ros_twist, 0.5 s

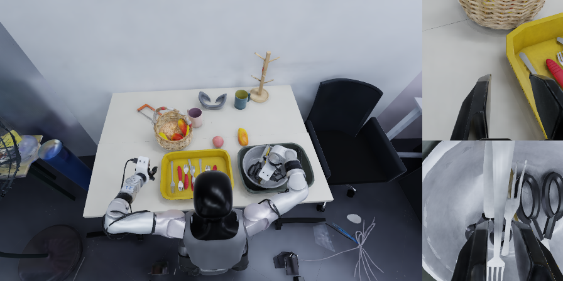R 269 -271 92, -1 2 -100, 64 77 1, 17. L 306 272 121, 78 -25 -57, -29 -96 1, 33. Camera -191 19 1071, 55 -2 -83, -4 -100 0

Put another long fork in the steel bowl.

right_twist: {linear: {x: 0.000, y: 0.001, z: -0.004}, angular: {x: -0.01, y: 0.01, z: 0.00}}
right_gripper: {position: 0.000}
left_twist: {linear: {x: 0.000, y: 0.000, z: 0.000}, angular: {x: 0.00, y: 0.00, z: 0.00}}
left_gripper: {position: 0.032}
